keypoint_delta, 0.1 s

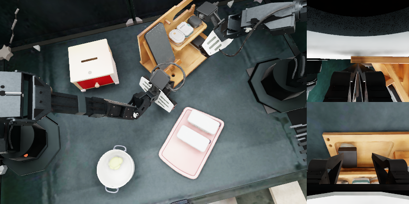R 169 594 407, -27 92 27, -73 -1 -68, 54. L 40 642 287, 65 42 64, -70 1 71, 0. Camera 665, -4 95 32, 100 5 0

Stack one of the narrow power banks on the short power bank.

R495489463497500502494499493 L492518500494511498495511498
